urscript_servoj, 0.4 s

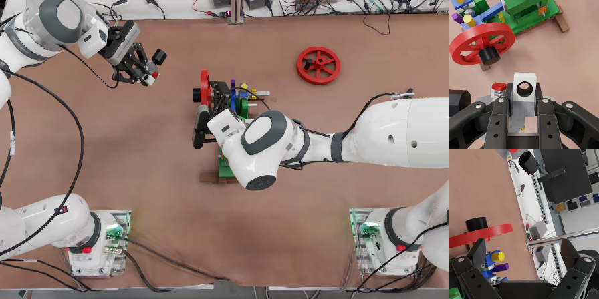R joints 56 10 13 -117 -101 136 59, 375 90 330, 86 36 -36, 46 -26 85, 88. L joints 20 -11 -32 -125 -36 107 118, 438 290 328, -17 -43 -89, -90 44 -4, 25. Camera -47 30 1042, 33 2 -94, -1 -100 -3
servoj([0.9850, 0.1831, 0.2245, -2.0496, -1.7686, 2.3656, 1.0302]) # right
rq_move(0) # right
servoj([0.3575, -0.1952, -0.5644, -2.1763, -0.6239, 1.8603, 2.0628]) # left
rq_move(181) # left

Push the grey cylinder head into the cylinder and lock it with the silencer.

servoj([0.2725, -0.1243, -0.5834, -2.0883, -0.7022, 1.8229, 2.3116]) # left
rq_move(255) # left
